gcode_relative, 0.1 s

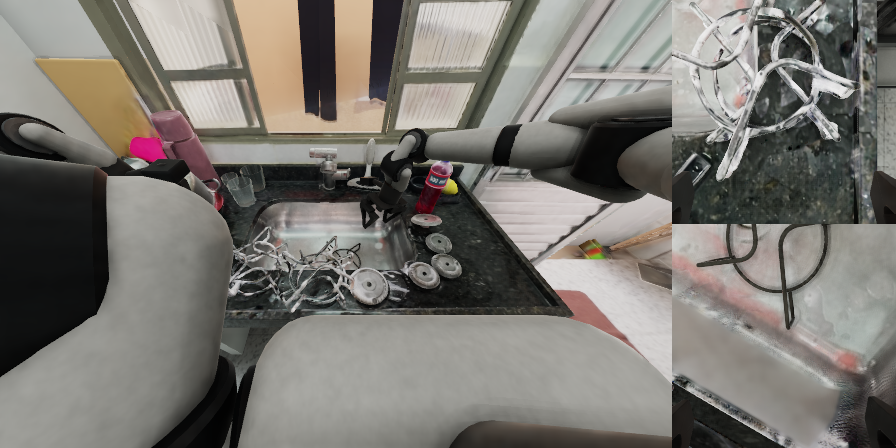R 468 -68 80, -5 22 -97, 49 -85 -22, 81. L 321 354 217, -1 -43 -90, -100 1 0, 80. Base. Camera 64 58 488, 69 -1 -72, 0 -100 1

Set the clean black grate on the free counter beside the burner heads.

T1 G91 G1 X0.1 Y10.6 Z-13.6 A0.3 B0.4 C0.3 S80.9
